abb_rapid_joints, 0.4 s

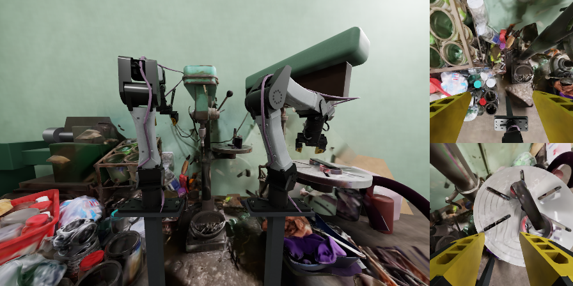R joints -63 65 52 -44 -20 -27, 180 -451 546, 54 -31 -79, -50 -87 0, 54. L joints 13 78 98 -83 5 11, 276 272 680, 46 2 -89, 3 -100 -1, 94. Camera -416 2 655, 99 0 -12, 0 -100 0
T_ROB_R: MoveAbsJ [-63.1,65.2,52.3,-43.6,-19.7,-26.8], vmax, fine, tool0;
T_ROB_R: g_MoveTo 54.0;
T_ROB_L: MoveAbsJ [13.3,77.5,97.6,-83.0,5.0,10.8], vmax, fine, tool0;
T_ROB_L: g_MoveTo 94.4;

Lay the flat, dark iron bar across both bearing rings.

T_ROB_R: MoveAbsJ [-60.6,63.4,51.5,-44.7,-17.1,-23.2], vmax, fine, tool0;
T_ROB_R: g_MoveTo 54.5;
